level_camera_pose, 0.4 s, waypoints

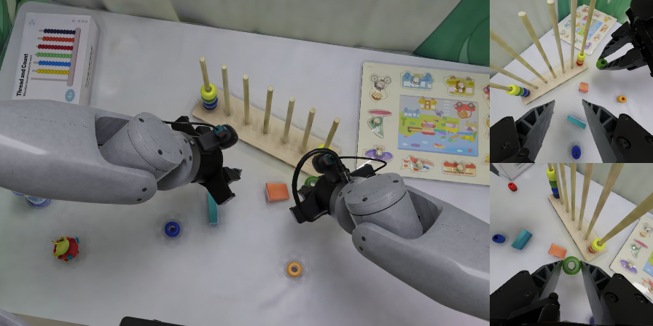R 113 980 253, -25 87 42, 86 1 50, 28. L -27 927 274, 43 86 26, 52 1 -86, 43. Camera 1092, 0 96 28, 100 0 0
R528745313475587542586501550028 L493732319543586526552501414043

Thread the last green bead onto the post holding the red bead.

R529733315478587545590500544000 L501739307544587524548500413044
